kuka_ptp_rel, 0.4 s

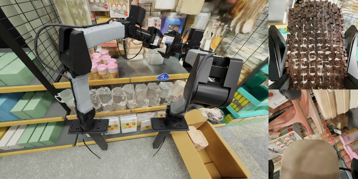R joints -18 67 50 9 -54 106, 367 -207 234, 80 59 -9, -31 27 -91, 96. L joints -41 103 100 -22 36 -90, 327 -181 256, 18 -93 -33, 31 -27 91, 51. Camera -246 -2 469, 69 -4 -72, -4 -100 2

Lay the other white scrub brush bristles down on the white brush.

R: PTP_REL {A1 -0.03, A2 0.10, A3 0.51, A4 -0.90, A5 -0.12, A6 -0.35}
R: GRIP(33.0)
L: PTP_REL {A1 -0.01, A2 0.07, A3 -0.02, A4 0.00, A5 0.00, A6 -0.01}
L: GRIP(10.2)
